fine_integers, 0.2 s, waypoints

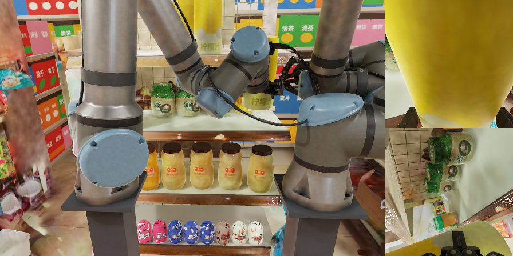R 313 -204 195, 46 81 -35, -29 -24 -93, 0. L 263 -143 170, 82 -21 -53, -26 -97 -1, 87. Camera -574 -11 380, 93 8 -36, 7 -100 -2
31256,-20379,19471,-18407,6197,-2559,38,26298,-14261,16959,26291,-3513,14554,8732

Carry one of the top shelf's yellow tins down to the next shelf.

31075,-20294,18080,-18430,6076,-2461,1,26291,-14540,15765,26190,-3451,14598,4721
